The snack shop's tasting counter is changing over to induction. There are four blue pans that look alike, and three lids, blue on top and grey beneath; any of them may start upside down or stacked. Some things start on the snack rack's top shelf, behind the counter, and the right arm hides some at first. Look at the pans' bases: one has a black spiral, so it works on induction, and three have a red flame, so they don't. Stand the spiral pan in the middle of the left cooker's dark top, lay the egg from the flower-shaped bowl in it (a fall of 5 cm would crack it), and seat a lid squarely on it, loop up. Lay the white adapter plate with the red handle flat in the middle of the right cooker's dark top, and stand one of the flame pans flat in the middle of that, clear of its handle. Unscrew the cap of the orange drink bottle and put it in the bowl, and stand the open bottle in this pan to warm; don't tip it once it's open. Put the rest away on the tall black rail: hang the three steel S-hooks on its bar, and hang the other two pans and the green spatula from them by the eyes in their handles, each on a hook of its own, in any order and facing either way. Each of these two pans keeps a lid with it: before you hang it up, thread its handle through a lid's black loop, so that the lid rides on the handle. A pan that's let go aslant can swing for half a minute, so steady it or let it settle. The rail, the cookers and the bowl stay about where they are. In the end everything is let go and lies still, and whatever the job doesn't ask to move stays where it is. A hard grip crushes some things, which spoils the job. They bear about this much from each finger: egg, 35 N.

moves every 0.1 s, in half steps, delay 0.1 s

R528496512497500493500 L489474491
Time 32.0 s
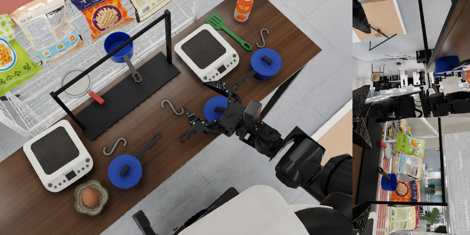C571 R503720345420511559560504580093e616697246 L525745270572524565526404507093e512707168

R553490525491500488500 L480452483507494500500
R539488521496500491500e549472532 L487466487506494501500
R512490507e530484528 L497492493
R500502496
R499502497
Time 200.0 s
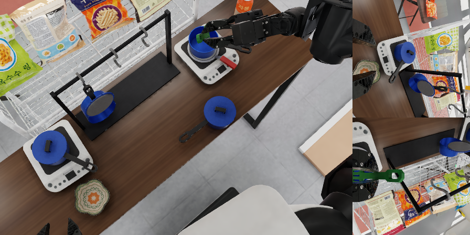C571 R513700376430566527481446582014e631640315 L427706257479556580597501525046e452642124

R463490473481526516490
R462492474482526515490
R458494472482526515490
R455498470483526516490
R456502469483526516490
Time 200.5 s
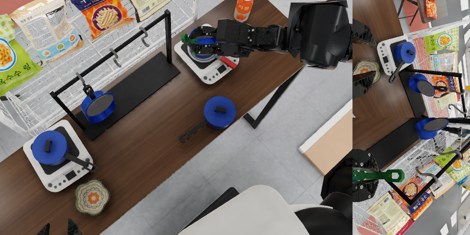C571 R504698371429560535512461591014e626637319 L427706257479556580597501525046e452642124

R453504465483526516490
R452506467483528516490
R447510463483528516490
R447514461483528516490
R444520457486526515490
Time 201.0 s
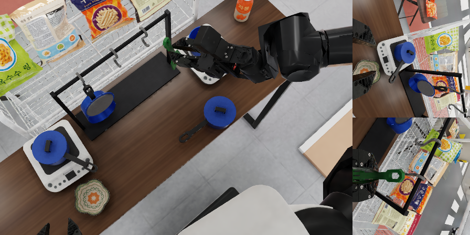C571 R491698364431555547542478588014e615633327 L427706257479556580597501525046e452642124

R441524458486526515490e409480543
R461520467489516510490e431484529
R465522472494514506490
R452522471495522509490
R445526460492518509490
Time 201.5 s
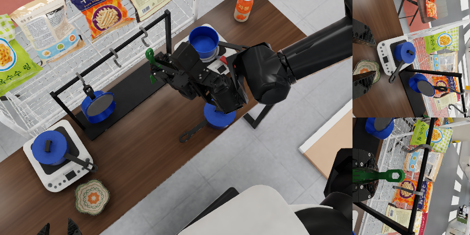C571 R479703356436552557562491578014e597630335 L427706257479556580597501525046e452642124

R470518477494510506490
R476514486498508503490
R472512488498512503490
R467512480497510505490
R477510488497508505490
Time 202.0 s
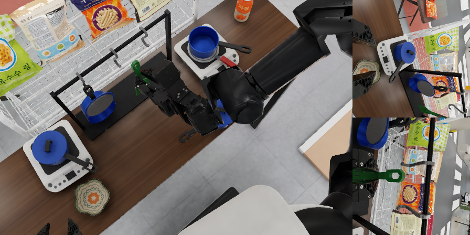C571 R470707350440551562571496571014e579635339 L427706257479556580597501525046e452642124

R483510490498506503490
R486506492499506502490
R486504492499504502490
R485504493498504503490
R487504494498506503490
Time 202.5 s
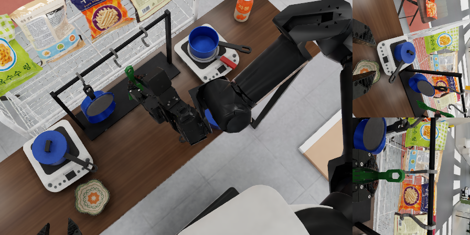C571 R466709348443550565574499567014e572638339 L427706257479556580597501525046e452642124

R488504493
R491502495
hold
hold
hold
